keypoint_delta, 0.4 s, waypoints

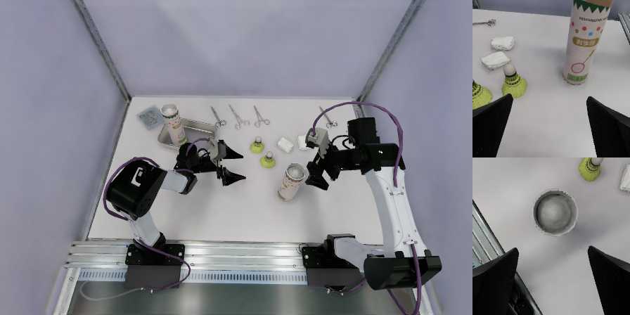R 235 712 381, -61 72 33, 49 1 87, 80. L 13 814 456, 99 0 10, 10 -1 -99, 83. Camera 963, -1 86 52, 100 1 0

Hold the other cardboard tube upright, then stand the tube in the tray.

R500500500498500496502500504 L594512500478501443523505451
